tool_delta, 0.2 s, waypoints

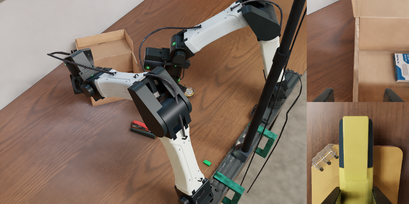R 39 915 721, -16 96 -22, -80 0 59, 23. L -221 817 763, -23 62 75, 95 -2 30, 41. Camera 956, 0 78 63, 100 0 0

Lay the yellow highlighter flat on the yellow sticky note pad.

R496501510500498501477 L499500500500500500499
